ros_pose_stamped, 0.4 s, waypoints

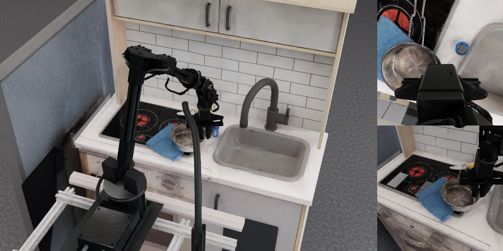R 309 -83 35, 2 -2 -100, 42 -91 2, 7. Camera -728 -428 930, 73 28 -62, 35 -94 0
pose: {position: {x: 0.3088, y: -0.0827, z: 0.0347}, orientation: {x: 0.976, y: 0.217, z: 0.011, w: 0.010}}
gripper: {position: 0.0073}

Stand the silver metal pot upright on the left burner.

pose: {position: {x: 0.3086, y: -0.0801, z: 0.0495}, orientation: {x: 0.975, y: 0.221, z: 0.010, w: 0.005}}
gripper: {position: 0.0000}
